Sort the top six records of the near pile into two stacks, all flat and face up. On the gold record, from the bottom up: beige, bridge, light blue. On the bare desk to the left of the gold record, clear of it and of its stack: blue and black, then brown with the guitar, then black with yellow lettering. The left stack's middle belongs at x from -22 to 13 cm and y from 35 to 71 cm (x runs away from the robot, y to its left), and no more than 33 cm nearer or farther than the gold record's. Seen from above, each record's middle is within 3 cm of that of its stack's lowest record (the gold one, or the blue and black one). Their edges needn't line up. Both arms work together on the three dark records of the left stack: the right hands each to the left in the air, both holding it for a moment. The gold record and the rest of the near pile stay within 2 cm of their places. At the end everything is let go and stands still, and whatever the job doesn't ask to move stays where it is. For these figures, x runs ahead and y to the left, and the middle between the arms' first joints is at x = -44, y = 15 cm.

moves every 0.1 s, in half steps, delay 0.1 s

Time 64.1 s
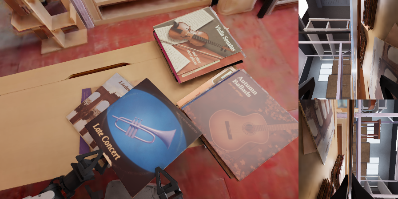C566 R487652255454503589499400503004e515608107 L444650268577500564500600501089e327608166

R500484504e514500502 L504502498
R500484504 L504502496
R502484504 L502502498
R503484506
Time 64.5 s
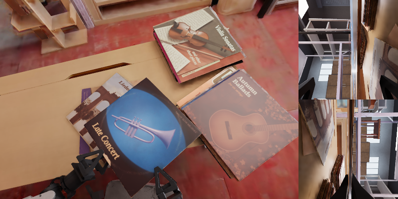C566 R487651256454503589500400503004e515608107 L445650268577500564500600501089e328609166

R500486504
R500492502
hold
hold
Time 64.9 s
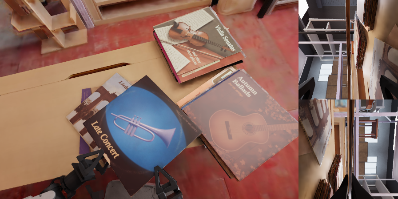C566 R487650256454501589500400501004e516609107 L445650268577500564500600501089e328609166

hold
L500500500500500500460
L500500500500500500460
L500500500500500500460
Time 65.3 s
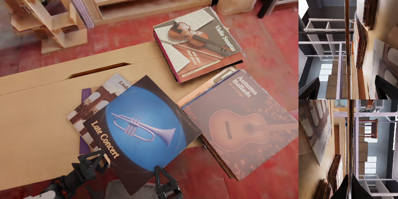C566 R487650256454500589500400501004e516609107 L445650268577500564500600501066e328609166

L500500500500500500460
L500500500500500500461
L500500500500500500476
hold
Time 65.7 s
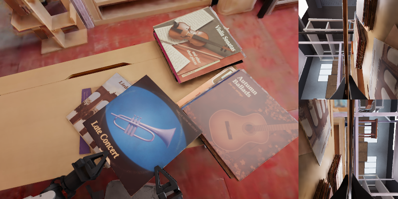C566 R487649256454500589501400500004e516609107 L445650268577500564500600500004e328609166

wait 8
R502500500500500500540
R502500498500500500540
R502502496498500500540
R503506494498500500540
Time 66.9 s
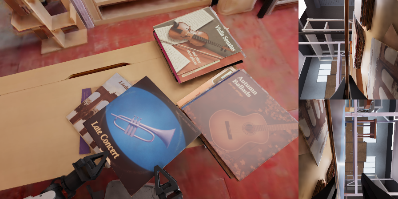C566 R487648256454499589501400499039e516608107 L444652268577502564498600499004e328609166

R514508484498498500540e525488493 L488492501502496496497
R524510477498498498531e535482488 L476492501502492496497
R545516467496500496514 L449500497500486498497
R560520463494500497505 L429508496498480500497
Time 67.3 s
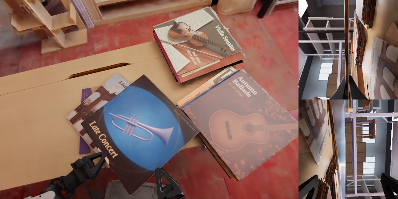C566 R490648254454498589502400499087e520606106 L442651268575500566500600501004e327608165

R555520466 L433510493498482500497
R555524472494500499500 L437510493498482500497
R564528477494500499500 L433506493500480498497
R568532479492500497500e544480495 L423506498500478500497
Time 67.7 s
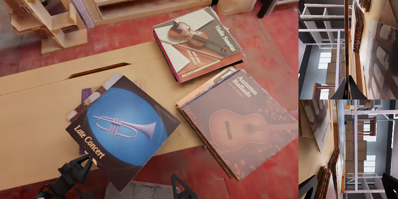C566 R502649249455499589501400500089e526602103 L429653267566501575499600500004e324602160

R548526483494500497500e534486498 L447506496498486500497
R547524485494500497500 L449510491498486500497
R561526485494500497500 L439506494500482500497
R570532480492500497500 L421504498500478500497e477466490
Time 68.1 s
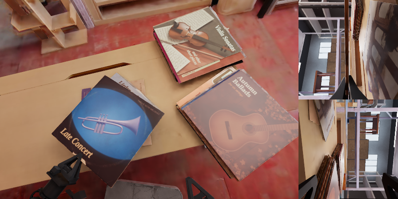C566 R513652247455502590500400502089e532600103 L417654267557501582499600500004e321598156

R553528484494500497500 L447510496498486500497e476472503
R551524487494502499500e504498500 L449510493498488500497
R557528484494502499500e498502500 L439506496500484500497
R569528485494502499500 L424502500502478500497
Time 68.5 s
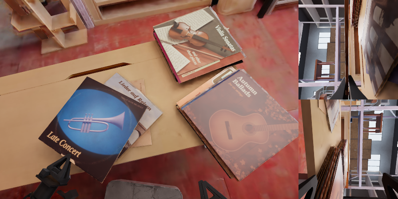C566 R524655245455505589498400505089e536598103 L406655267547501588499600499004e318593154

R555526486494502497500 L447510494498484502497e484478498
R549524487494500499500 L451512489498486500497e484478502
R561524485494500499500e494508505 L441506494500484500497
R573532482492502497500e493512507 L422500504502480502497
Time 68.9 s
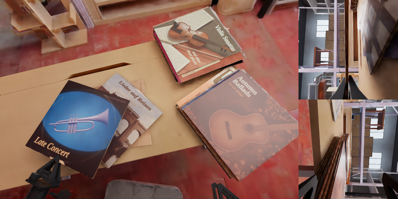C566 R535658242456507590498400507089e537598103 L394657266535502594500600498004e317589152

R557526490494504497500 L444506500498484500497
R547524491 L451508493498486500497
R553524486494500501500e507508509 L441506492500482500497
R575528486492502497500e513508513 L423506494500478500497
